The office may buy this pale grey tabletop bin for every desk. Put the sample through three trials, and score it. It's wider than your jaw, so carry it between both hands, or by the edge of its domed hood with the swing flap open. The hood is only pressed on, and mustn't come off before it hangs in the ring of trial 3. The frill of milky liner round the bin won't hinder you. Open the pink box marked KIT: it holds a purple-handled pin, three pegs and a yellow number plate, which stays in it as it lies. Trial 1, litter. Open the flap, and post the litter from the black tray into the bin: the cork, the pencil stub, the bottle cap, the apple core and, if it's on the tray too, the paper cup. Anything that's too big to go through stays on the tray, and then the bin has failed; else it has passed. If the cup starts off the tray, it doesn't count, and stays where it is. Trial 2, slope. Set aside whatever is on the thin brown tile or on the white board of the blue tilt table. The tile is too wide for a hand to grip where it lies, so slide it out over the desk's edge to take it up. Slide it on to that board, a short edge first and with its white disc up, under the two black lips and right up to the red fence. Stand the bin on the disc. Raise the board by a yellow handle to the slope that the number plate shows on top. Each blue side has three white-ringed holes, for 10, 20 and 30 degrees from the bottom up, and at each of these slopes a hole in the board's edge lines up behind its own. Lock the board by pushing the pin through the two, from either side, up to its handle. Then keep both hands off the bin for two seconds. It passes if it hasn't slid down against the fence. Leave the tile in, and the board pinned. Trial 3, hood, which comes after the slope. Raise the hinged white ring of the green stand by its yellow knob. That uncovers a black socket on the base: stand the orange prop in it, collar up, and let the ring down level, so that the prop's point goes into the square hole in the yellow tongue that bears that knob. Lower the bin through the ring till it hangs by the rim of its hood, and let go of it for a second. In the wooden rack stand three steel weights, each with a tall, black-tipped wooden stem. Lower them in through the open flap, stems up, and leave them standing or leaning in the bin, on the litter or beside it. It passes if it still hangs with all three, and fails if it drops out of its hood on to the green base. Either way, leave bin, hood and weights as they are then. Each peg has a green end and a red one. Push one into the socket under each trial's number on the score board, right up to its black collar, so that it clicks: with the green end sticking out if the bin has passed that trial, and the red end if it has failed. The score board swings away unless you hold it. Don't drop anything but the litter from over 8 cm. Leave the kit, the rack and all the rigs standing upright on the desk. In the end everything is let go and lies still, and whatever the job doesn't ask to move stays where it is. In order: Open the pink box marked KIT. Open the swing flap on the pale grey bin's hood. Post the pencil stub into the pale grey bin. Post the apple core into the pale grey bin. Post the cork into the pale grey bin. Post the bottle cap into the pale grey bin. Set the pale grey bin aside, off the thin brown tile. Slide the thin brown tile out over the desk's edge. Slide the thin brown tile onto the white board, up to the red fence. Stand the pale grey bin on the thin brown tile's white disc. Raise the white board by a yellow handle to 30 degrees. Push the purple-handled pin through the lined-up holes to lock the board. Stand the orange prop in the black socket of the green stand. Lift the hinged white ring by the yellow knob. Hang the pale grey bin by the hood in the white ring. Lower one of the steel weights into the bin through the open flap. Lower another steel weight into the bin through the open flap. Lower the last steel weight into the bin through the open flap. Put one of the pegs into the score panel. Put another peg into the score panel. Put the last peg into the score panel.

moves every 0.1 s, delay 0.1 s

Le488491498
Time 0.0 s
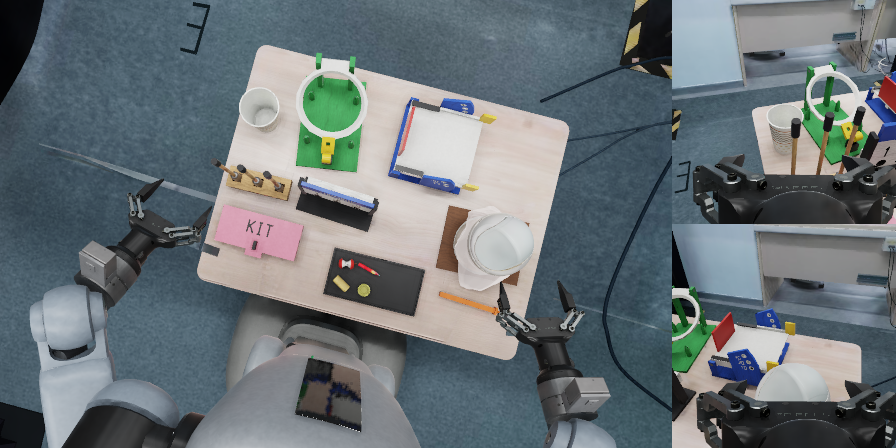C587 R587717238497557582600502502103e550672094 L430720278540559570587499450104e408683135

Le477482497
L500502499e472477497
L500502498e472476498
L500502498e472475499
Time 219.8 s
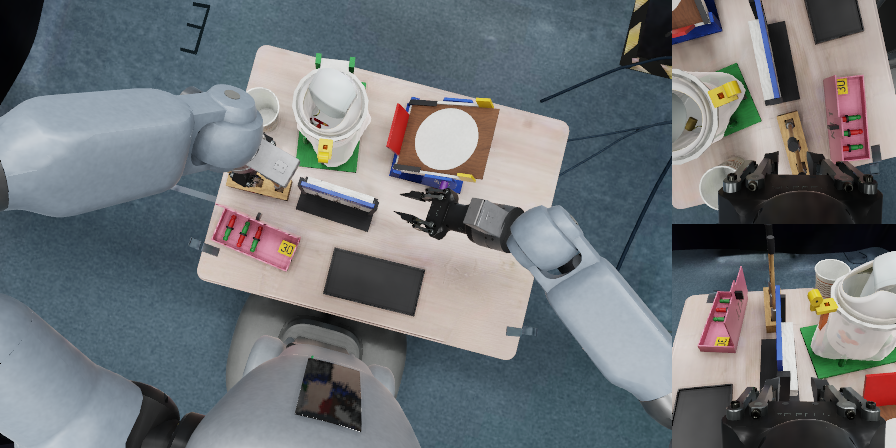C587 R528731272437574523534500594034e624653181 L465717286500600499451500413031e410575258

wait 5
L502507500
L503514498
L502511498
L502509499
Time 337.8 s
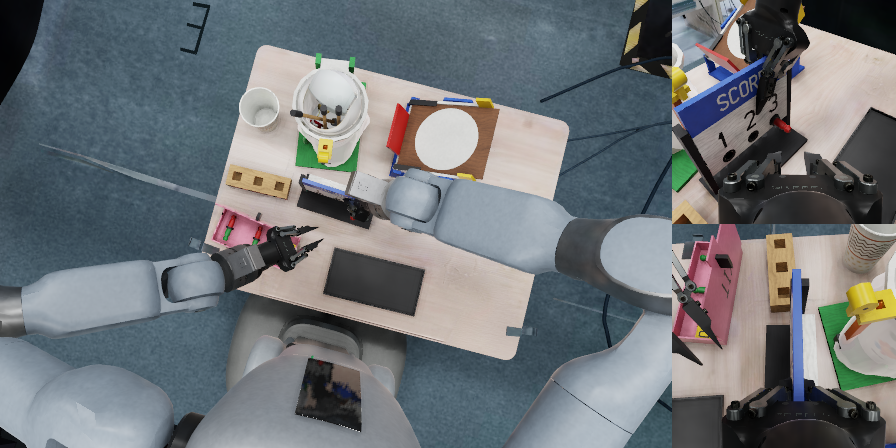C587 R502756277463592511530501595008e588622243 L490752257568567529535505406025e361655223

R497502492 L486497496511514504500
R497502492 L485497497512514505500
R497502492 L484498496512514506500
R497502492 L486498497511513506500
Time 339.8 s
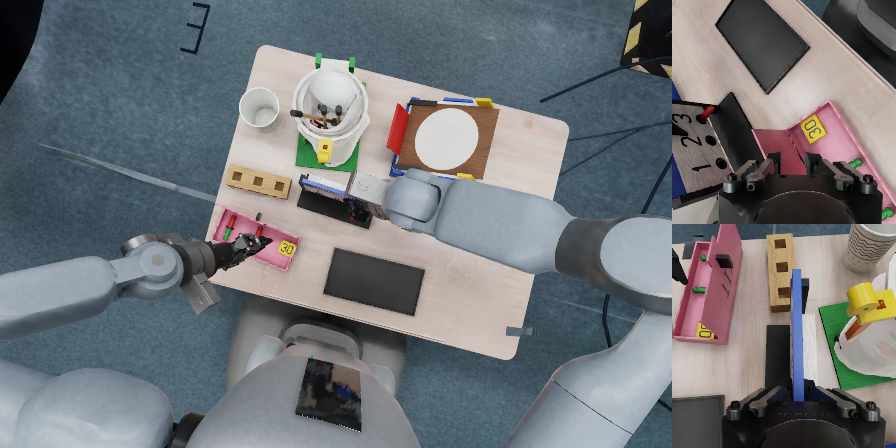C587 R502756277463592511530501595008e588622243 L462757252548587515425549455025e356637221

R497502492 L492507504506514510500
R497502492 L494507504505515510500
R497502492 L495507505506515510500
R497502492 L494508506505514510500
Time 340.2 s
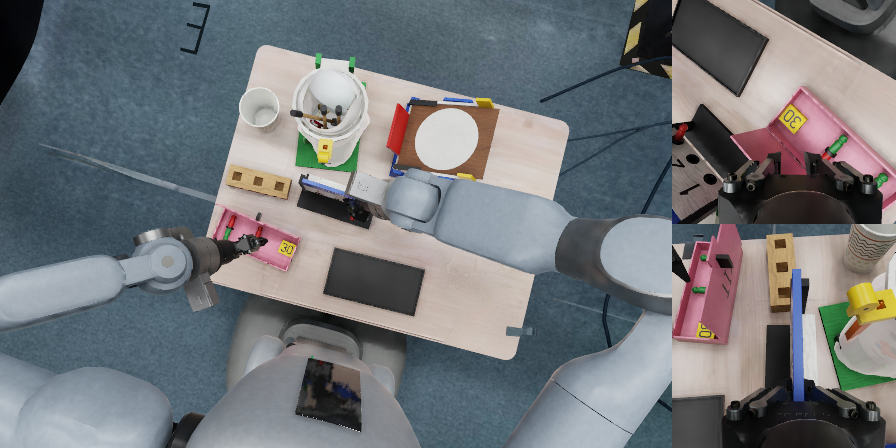C587 R502756277463592511530501595008e588622243 L458760253537592514411539477025e357641223

R497502492 L494508505504515510500
R497502492 L494509508504515510500
R497502492 L495510508504514511500
R497502492 L495510508503515511500
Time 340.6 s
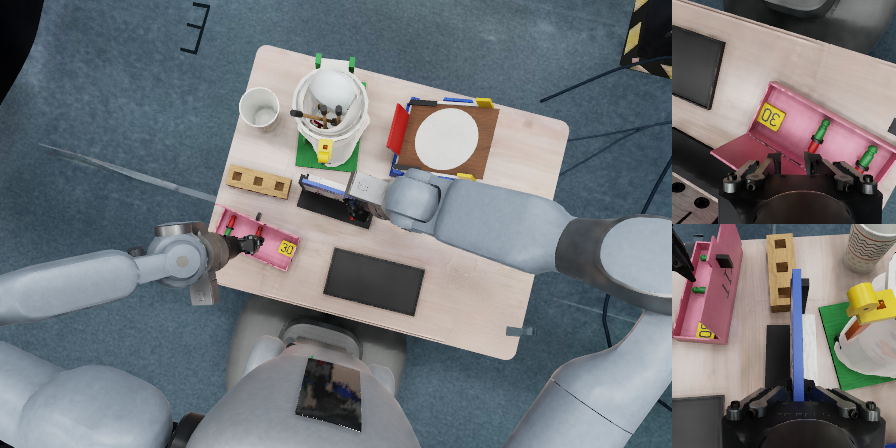C587 R502756277463592511530501595008e588622243 L455764255524596512403524499025e360647226

R497502492 L497509507502515510500
R497503492 L497506507501508506500
R497502492 L499506505501507505500
R497502492 L496507504501509507500
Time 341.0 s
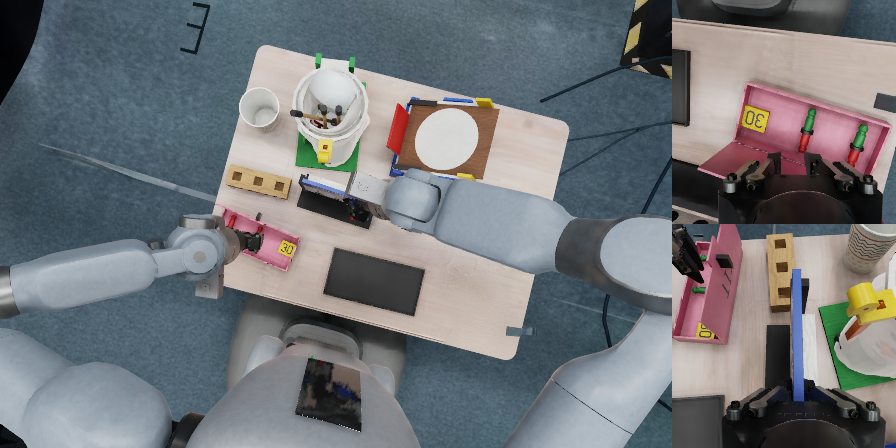C587 R502756277463592511530501595008e588622243 L454766256516598511402515514025e363653229

R497502492 L499507504500508507500
R497502492 L499505504500505504500
R497502492 L500505503500505504500
R497502492 L498507503500507506500
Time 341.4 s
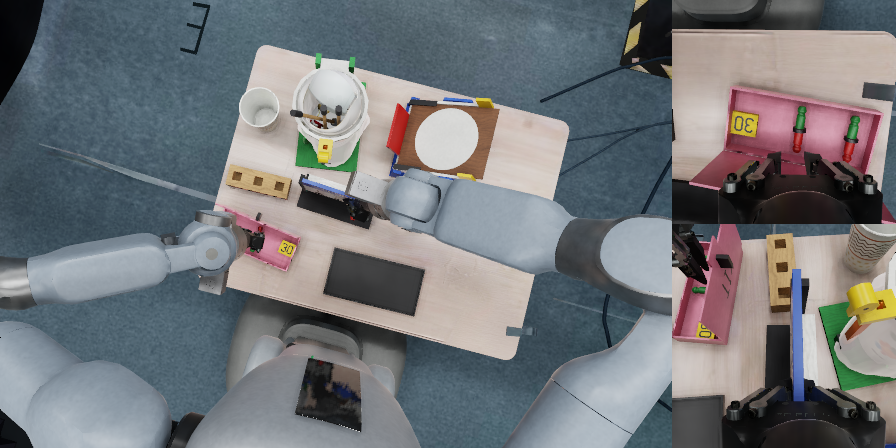C587 R502756277463592511530501595008e588622243 L454768257509599510403507525025e366658232

R497502492 L500507503500508505500
R497502492 L499505503500506504500
R497502492 L499503502500503502500
R497502492 L500502502
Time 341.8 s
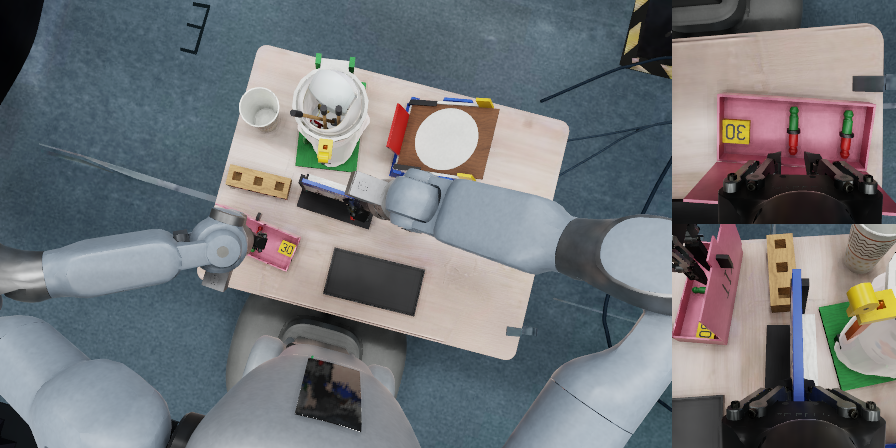C587 R502756277463592511530501595008e587622243 L454770258504600509406501534025e368661235

R497502492 L499501501
R497502492
R497502492
R497502492
R497502492
R497502492
R497502492
R497502492
R497502492
R497502492
R497502492
R497503493499499499493 L499508500
R498503494500499499493 L499515500
R498502494 L498520498499500501500
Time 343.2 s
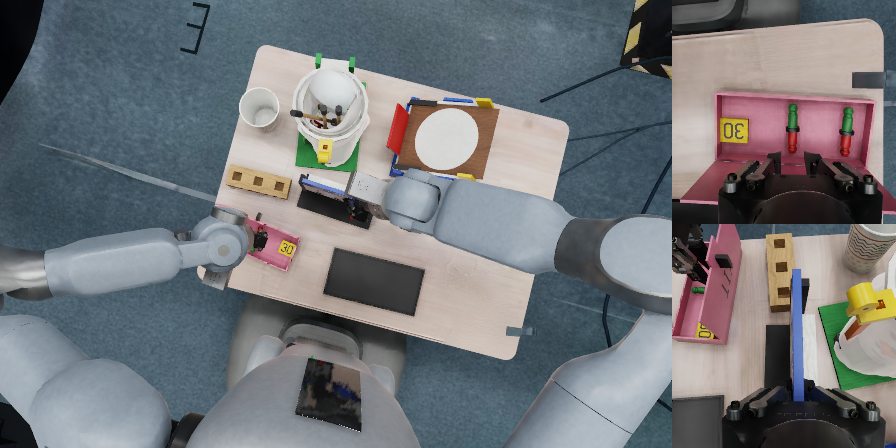C587 R502756277464593511530500595008e587622243 L453773259504600509406500534025e369663235

R498502494 L499520498
R498502494 L499514499
R498502494 L499511499499500501500
R498502494 L500510500
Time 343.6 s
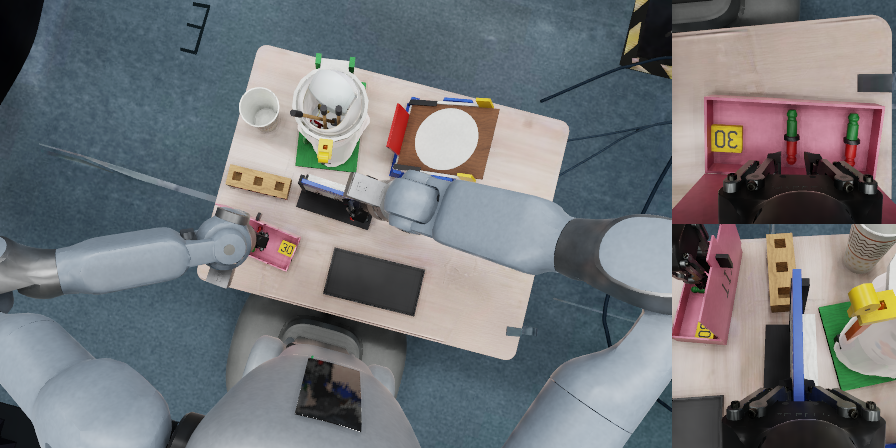C587 R502756277464593511530500595008e587622243 L453778258503600508406500534025e370665236

R498502494 L500508499
R498502494 L499507499
R498502494 L501507499499501500500
R498502494 L501508500
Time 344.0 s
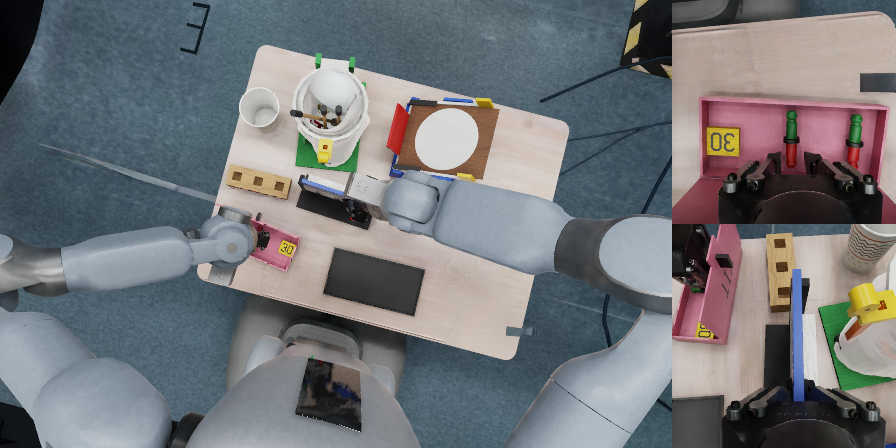C587 R502756277464593511530500595008e587622243 L453782258502600507406500535025e371667236

R498502494 L501507500
R498502494 L500504500
R498502494 L500502499
R498502494 L500502499496500502500
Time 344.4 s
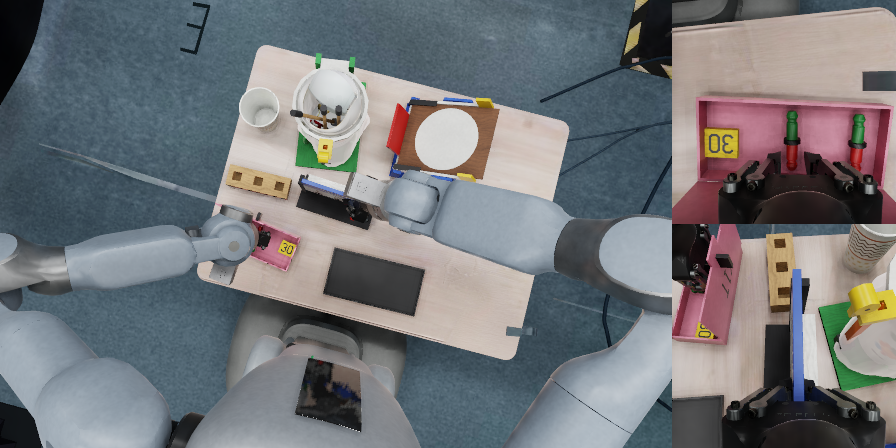C587 R502756277464593511530500595008e587622243 L453783259502600507406500535025e372667237

R498502494 L500502498493500503500
R498502494 L500502499492499503500e510501515
R498502494 L500502499492499503500e510499516
R498502494 L499502499492500503500
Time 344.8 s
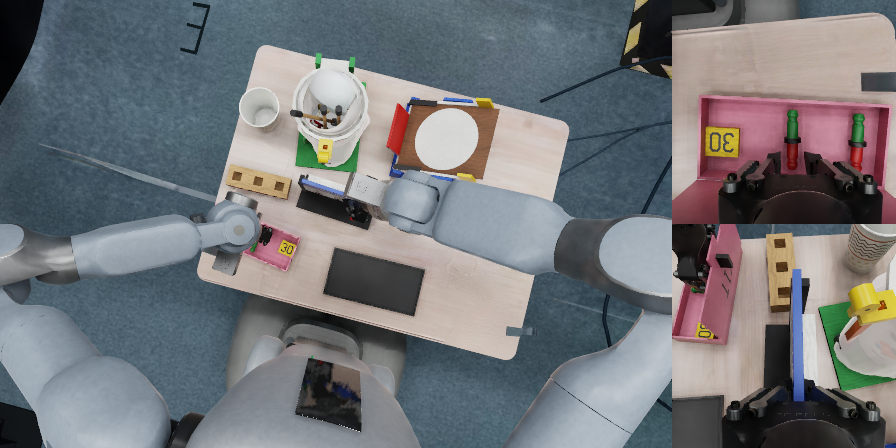C587 R502756277464593511530500595008e587622243 L453783259499600497406500534025e375668241

R498502494 L499502499492500503500
R498502494 L499502499492500504500
R498502494 L499502499492500504500
R498502494 L499500499495500502500e508494514
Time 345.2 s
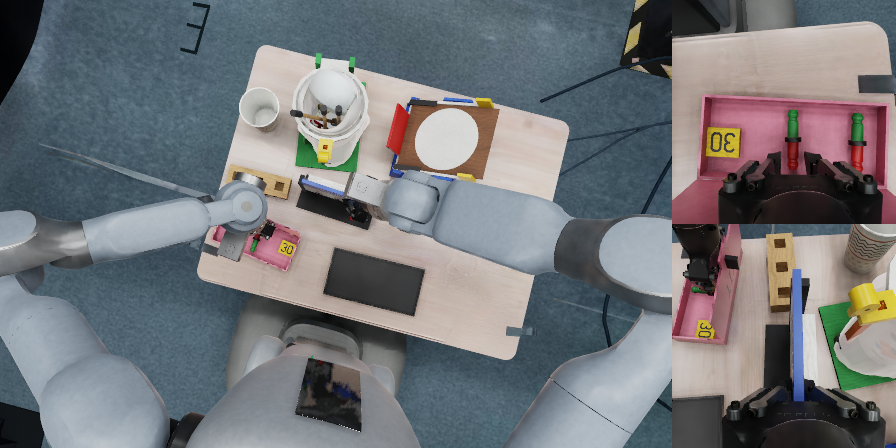C587 R502756277464593511530500595008e587622243 L453783258495599487406500535025e379669245

R498502494 L499498499e503489511
R498502494
R498502494
R498502494 L502500499500500500474
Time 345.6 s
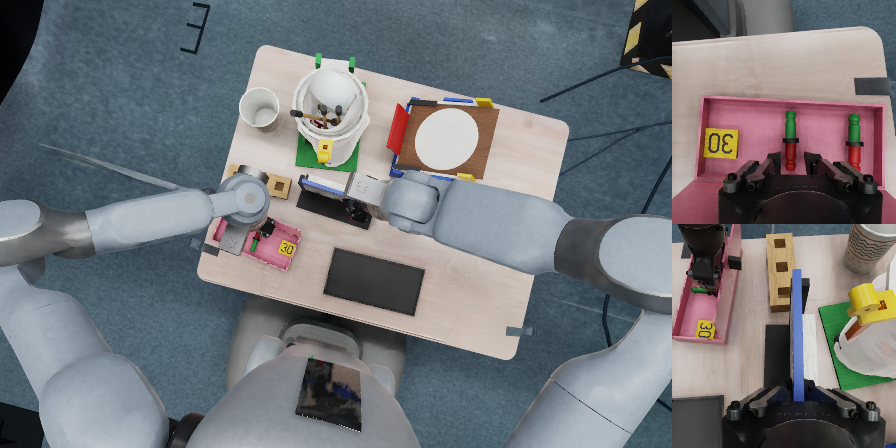C587 R502756277464593511530500595008e587622243 L452783258493598484406499535025e380667248

R498502494 L502500499500500500474
R498502494 L501500499500500500484
R498502494 L500500499500500500490
R498502494 L500500499500500500490
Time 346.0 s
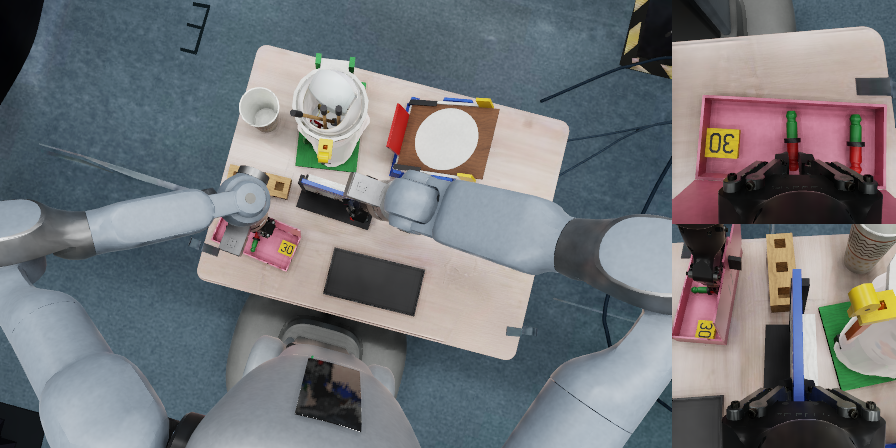C587 R502756277464593511530500595008e587622243 L453783258493598484406499534011e380667248

R498502494 L501499499500500500490
R498502494 L501499499
R498502494 L500500499
R498502494 L500500500
R498502494
R498502494
R498502494
R498502494
R498502494
R498502494
R498502494
R498502494
R498502494
R498502494
R498502494 L500491499
R498502494 L499482498
R498502494 L501477498500497498490
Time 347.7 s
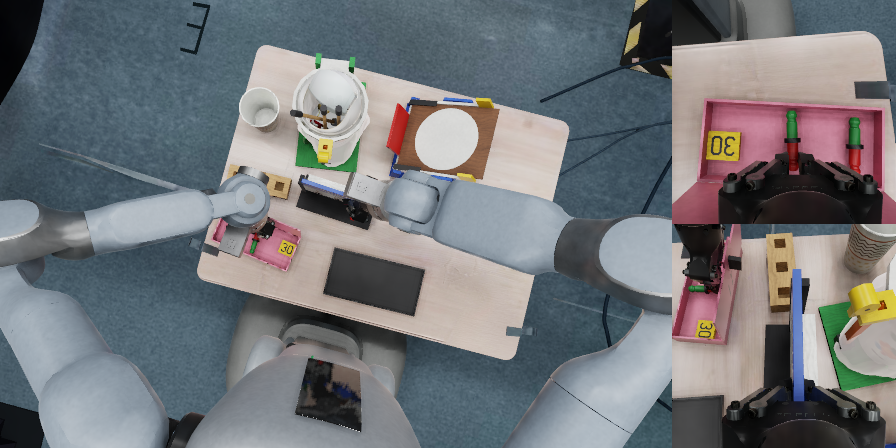C587 R502756277464593511530500595008e587622243 L452779257493598483406499535011e379665248

R498502494 L502477498500493497490
R498502494 L503481497500487497490e488481498
R498502494 L505484497500483496490e488482496
R498502494 L505486496500482496490
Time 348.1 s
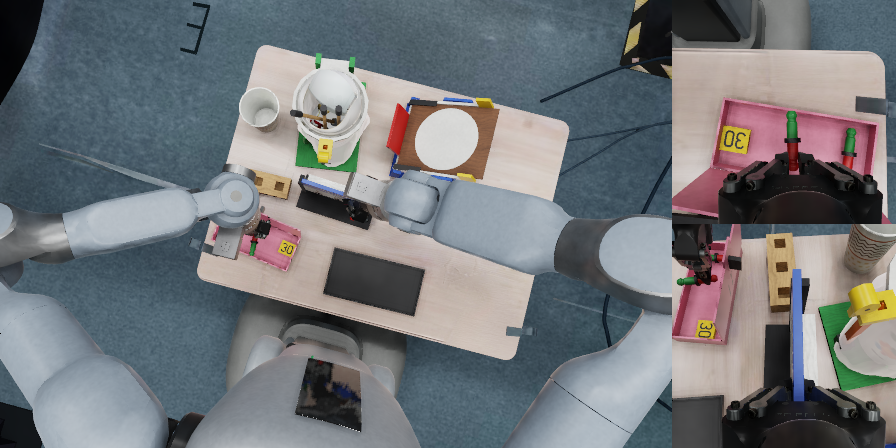C587 R502756277464593511530500595008e587622243 L453772256500598483402503517011e375660246

R498502494 L506486495499482496490
R498502494 L508486494498482496490
R498502494 L508486495498481496490
R498502494 L508487495498481496490
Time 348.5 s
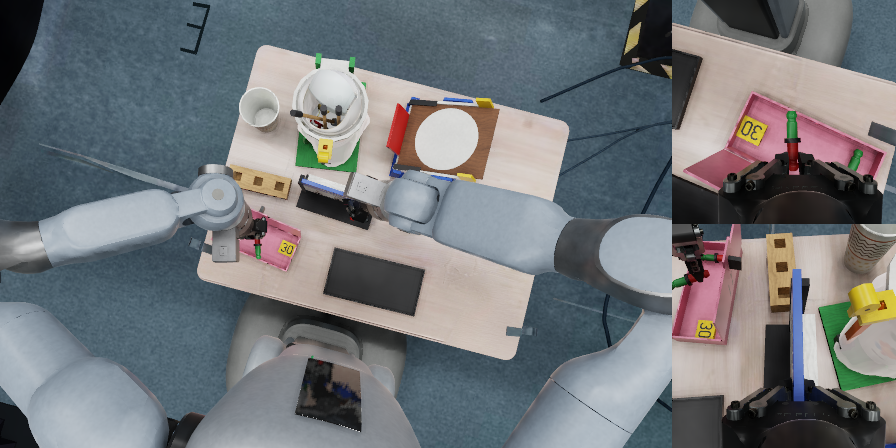C587 R502756277464593511530500595008e587622243 L455766254510598482401508489011e370655242

R498502494 L508487495497481496490
R498502494 L509487495496482496490
R498502494 L509487496496482497490
R498502494 L510487496496481497490
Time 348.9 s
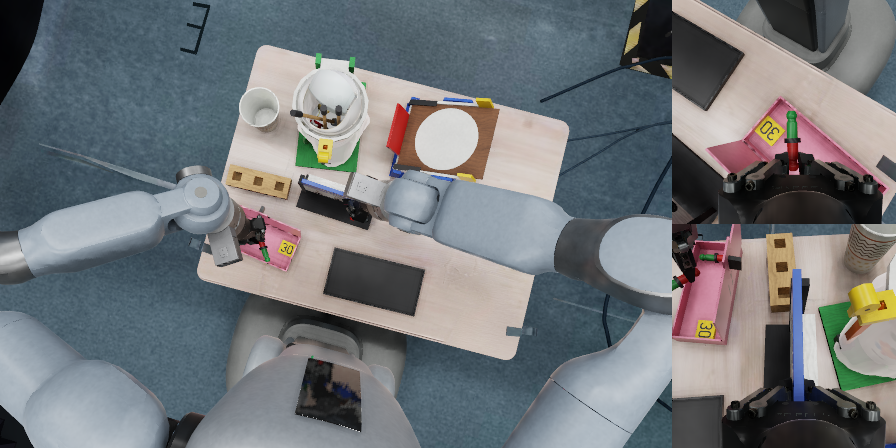C587 R502756277464593511530500595008e587622243 L458762253519596481407511466011e367652238

R498502494 L510488497496481497490
R498502494 L510489497496482498490
R498502494 L511489497496482498490
R498502494 L512490497495482498490
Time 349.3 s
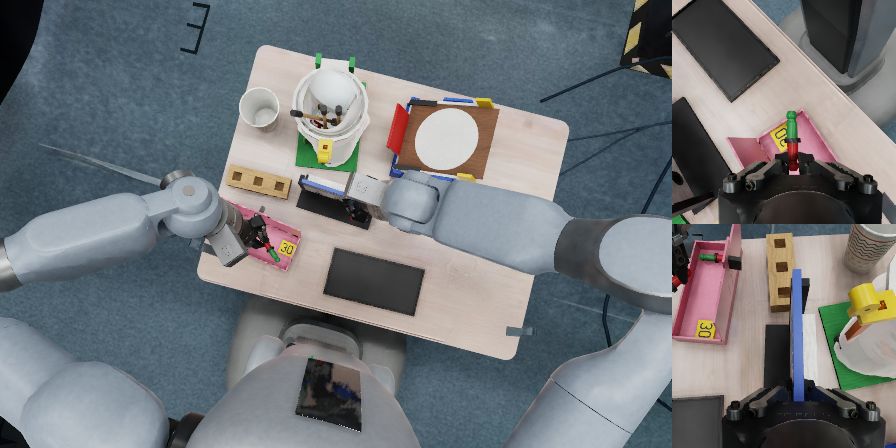C587 R502756277464593511530500595008e587622243 L462757251527594481420511440011e364650236

R498502494 L512491498495482498490
R498502494 L513491499495481498490
R498502494 L513491498495481499490
R498502494 L514493499494482499490
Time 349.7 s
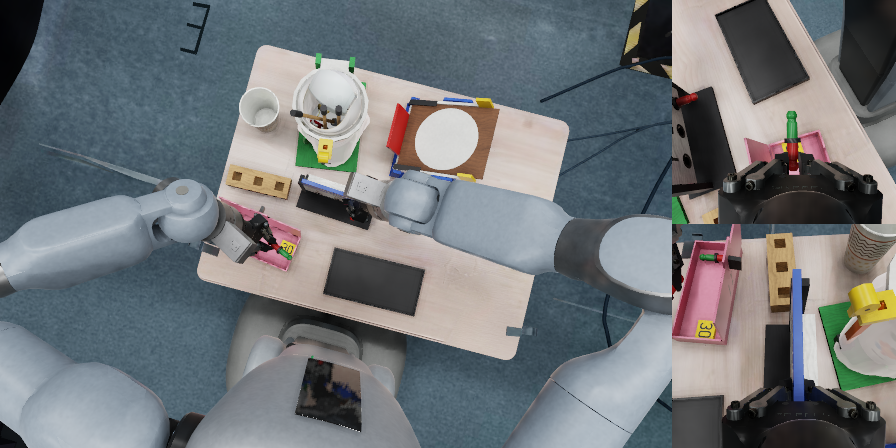C587 R502756277464593511530500595008e587622243 L468753250535592483443506418011e363649234

R498502494 L516493499494482499490
R498502494 L515495501494482500490
R498502494 L516495500494483500490
R498502494 L516497501494482500490
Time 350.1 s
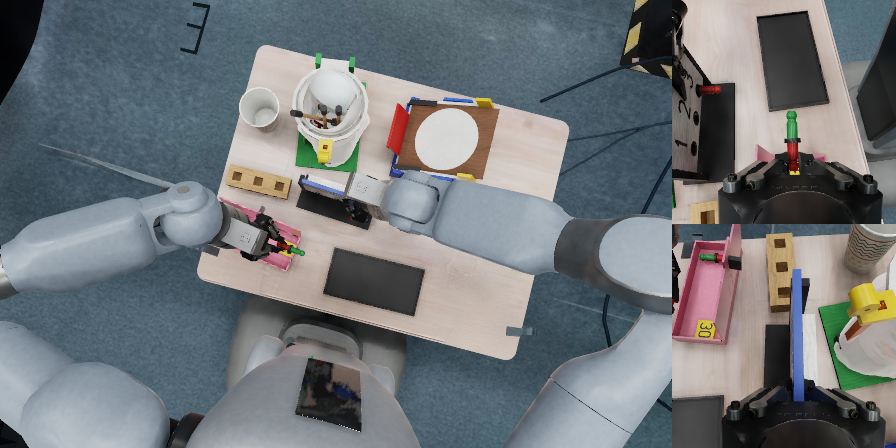C587 R502756277464593511530500595008e587622243 L473751250539591484464499407011e364650234

R498502494 L516497501494482500490
R498502494 L515499502494482500490
R498502494 L516499503495482500490
R498502494 L515501503494482501490e513472536
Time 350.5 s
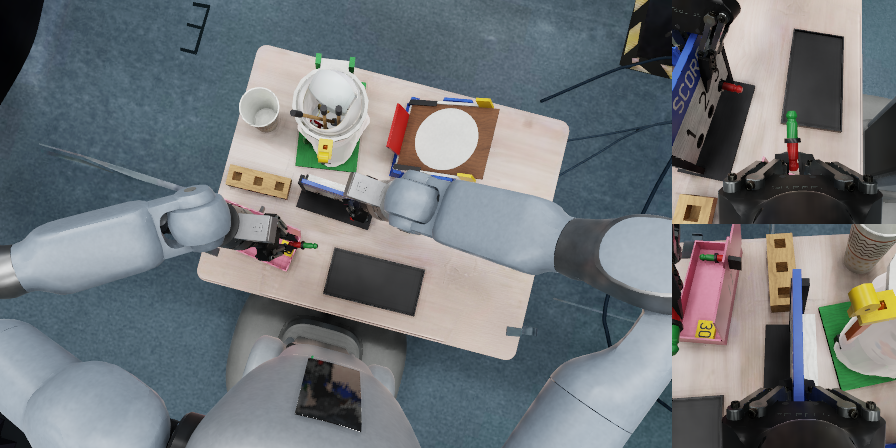C587 R502756277464593511530500595008e587622243 L480750251543589486491489401011e365652236

R498502494 L513501506495482503490e515476534
R498502494 L512504509496483503490
R498502494 L512505507495483502490
R498502494 L512507507494482502490
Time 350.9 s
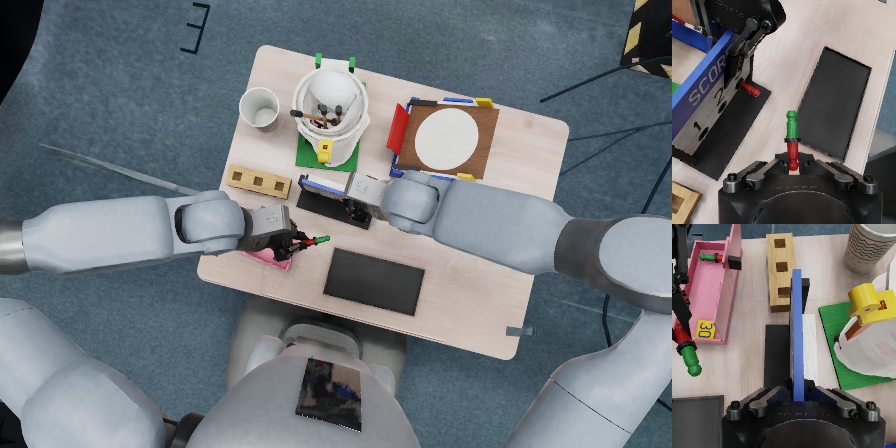C587 R502756277464593511530500595008e587622243 L486751252544589490517481403011e371646247

R498502494 L511509508495482502490
R498502494 L510511508495482502490
R498502494 L508511508495482502490e512501514
R498502494 L508512510495482502490e514498516
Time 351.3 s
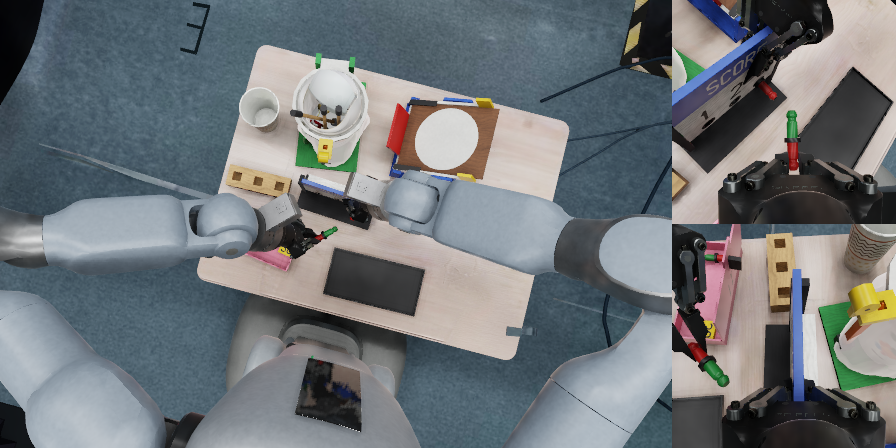C587 R502756277464593511530500595008e587622243 L491754254544589494543473414011e374651250

R498502494 L506513511496482503490
R498502494 L505514510495481502490
R498502494 L504514508495481502490
R498502494 L503514511496481502490e511508508
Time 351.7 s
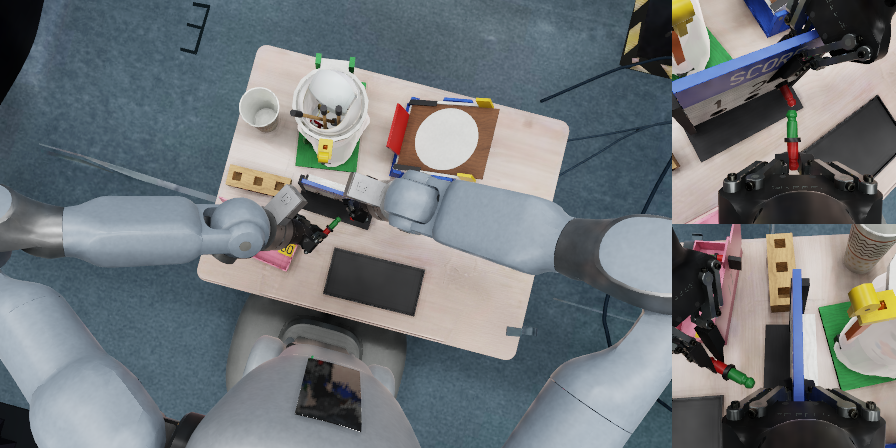C587 R502756277464593511530500595008e587622243 L494759258543590500568468433011e379653255

R498502494 L505514509496482502490e511508508
R498502494 L501510507498489502490
R498502494 L501508506498491501490
R498502494 L501509507497488501490
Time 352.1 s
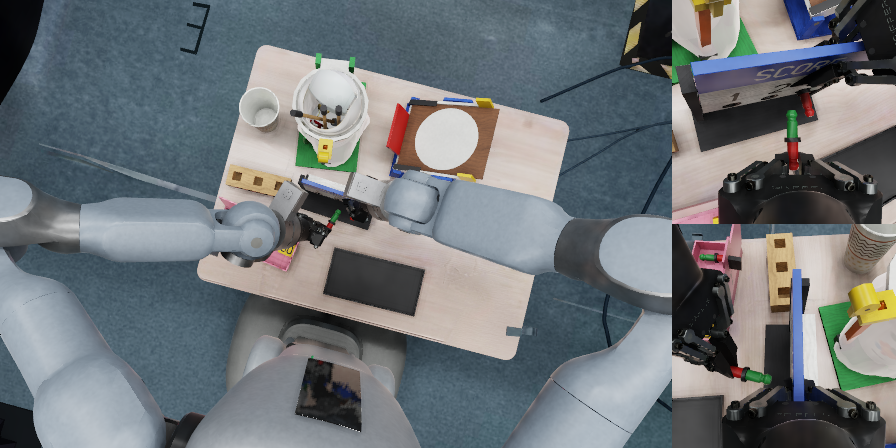C587 R502756277464593511530500595008e587622243 L495763260541591504579466449011e383656257

R498502494 L502509506498489501490
R498502494 L500506504499493501490
R498502494 L500505504499494501490
R498502494 L500506505498493501490
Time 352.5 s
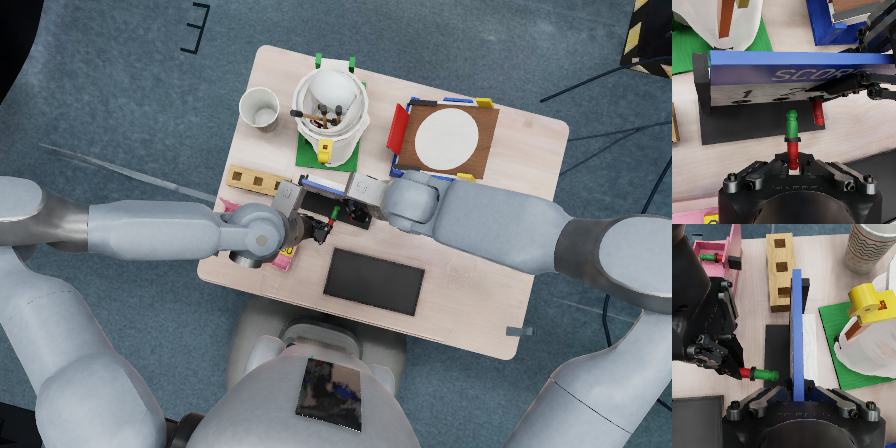C587 R502756277464593511530500595008e587622243 L496765262540592506585466459011e384658257

R498502494 L501506504498492501490
R498502494 L500507505499492501490
R498502494 L501506503499494500490
R498502494 L499504503499497500490
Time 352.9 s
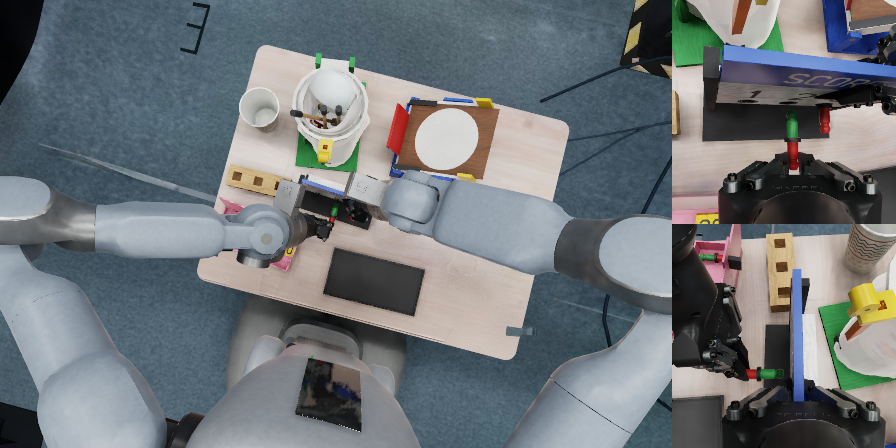C587 R502756277464593511530500595008e587622243 L497767263539592508589465469011e385660257

R498502494 L499501502
R498502494
R498502494
R498502494
R498502494
R498502494
R498502494
R498502494
R498502494
R498502494
R498502494
R498502494
R498502494 L500500502499502499490
R498502494 L500499504498504497490
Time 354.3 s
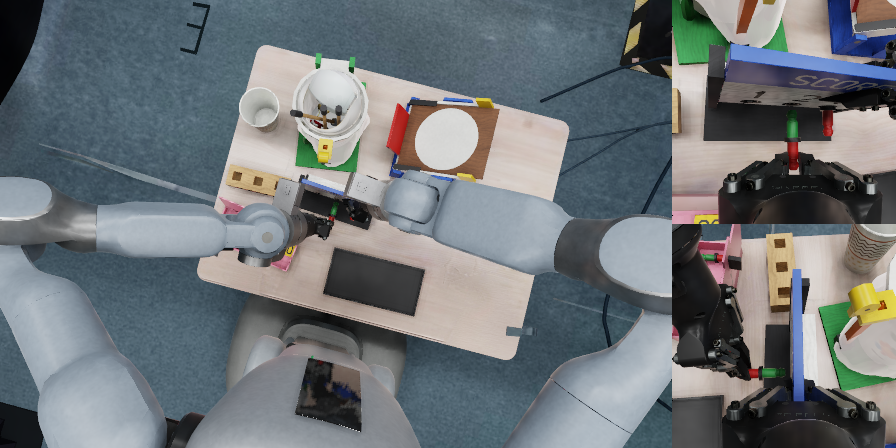C587 R502756277464593511530500595008e587622243 L497768263539592507588464470011e385661257

R498502494 L499499506499503498490
R498502494 L498500504
R498502494
R498502494
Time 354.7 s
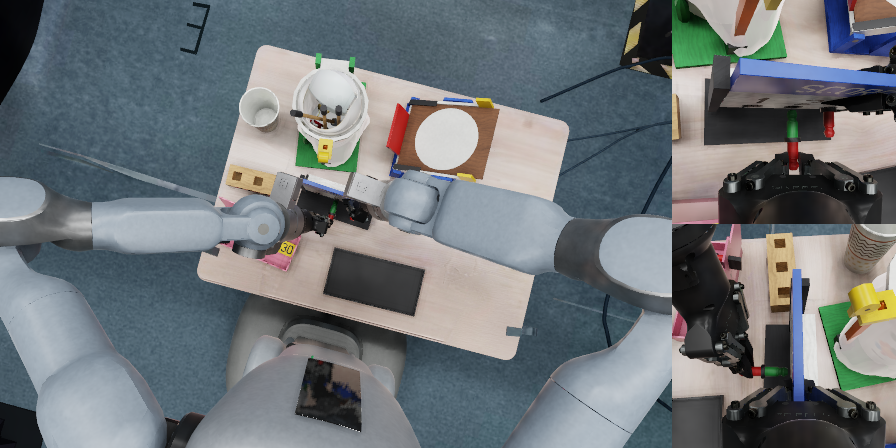C587 R502756277464593511530500595008e587622243 L497768264541591505587463468011e384660257

R498502494
R498502494
R498502494
R498502494
R498502494
R498502494
R498502494
R498502494
R498502494
R498502494 L501500501
R498502494 L501501501499499500490
R498502494 L502501503
R498502494 L502501506
R498502494 L502500507499500498490
R498502494 L502499508499500497490
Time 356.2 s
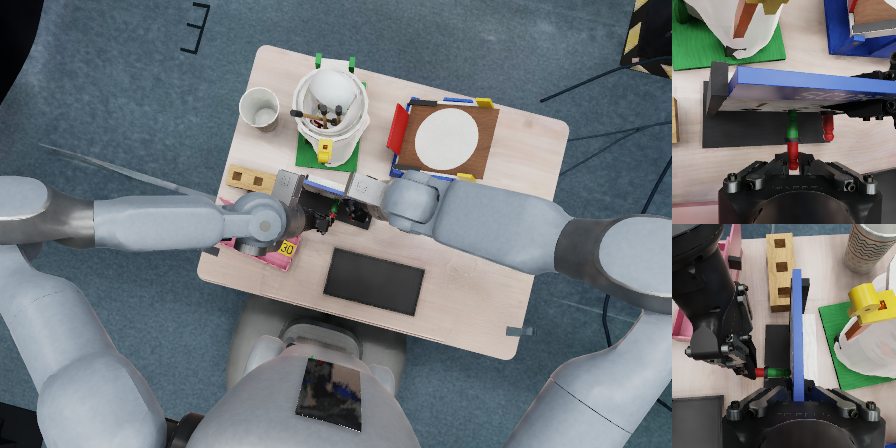C587 R502756277464593511530500595008e587622243 L497768265541591504587462468011e385660257

R498502494 L502500509499499495490
R498502494 L503499510498499493490
R498502494 L503499512498499492490
R498502494 L503499513499499493490
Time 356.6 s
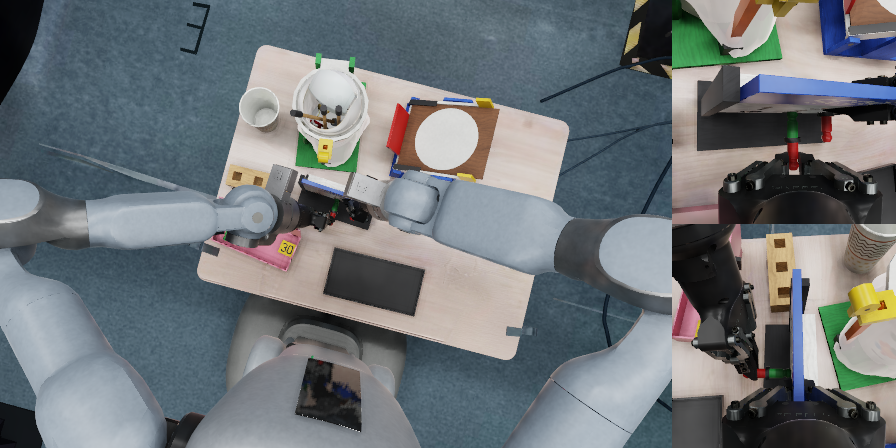C587 R502756277464593511530500595008e587622243 L498768266549587499583453470011e382659255

R498502494 L503499514500499493490
R498502494 L504498515500498493490
R498502494 L502498511500498496490
R498502494 L501498507
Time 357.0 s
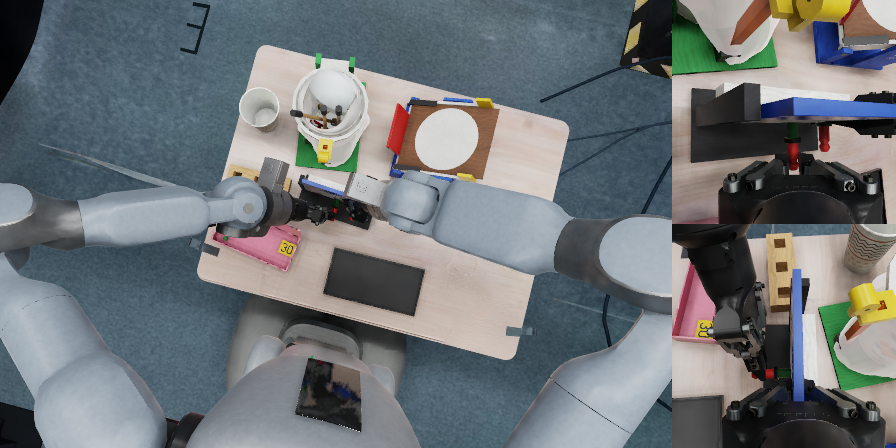C587 R502756277464593511530500595008e587622243 L499768268556583498579446471011e381659254

R498502494 L501498507
R498502494 L501498507
R498502494 L501498507
R498502494 L501499506
R498502494 L501499506
R498502494 L501499506
R498502494 L500499506
R498502494 L500499506
R498502494 L501499506
R498502494 L501499506
R498502494 L501499506
R498502494 L499499502
R498502494 L498499498
R498502493 L498499499502499505490
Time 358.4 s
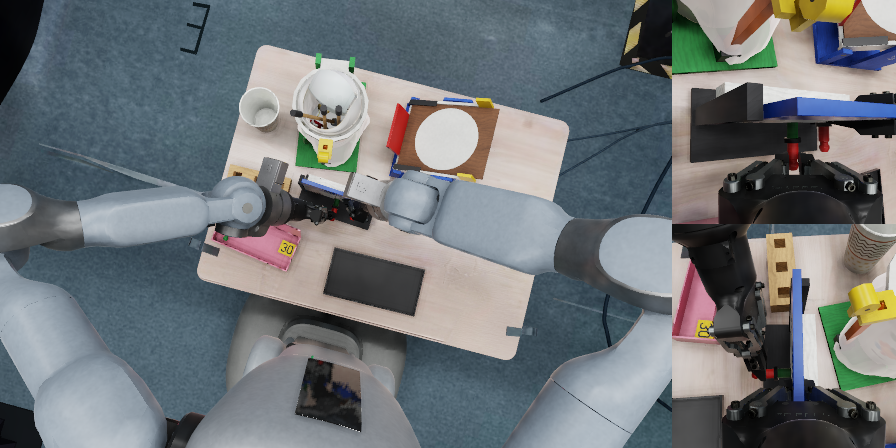C587 R502756277464593511530500595008e587622243 L499768268557582499579446472011e381659254

R498502493 L499499501503499510490
R498502493 L501498502504500508490
R498502492 L502499502504500504490
R498502491 L502499503502501498490
